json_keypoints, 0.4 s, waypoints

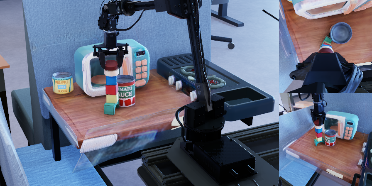R 350 106 153, 3 1 -100, -16 -99 -2, 41. Camera -889 554 638, 84 -36 -40, -40 -92 0
{"arm": {"points": [346.2, 104.1, 273.0, 354.6, 135.6, 153.6, 345.0, 75.7, 152.6]}}

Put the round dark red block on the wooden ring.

{"arm": {"points": [347.9, 104.1, 269.1, 354.2, 130.2, 149.3, 346.0, 78.6, 149.0]}}
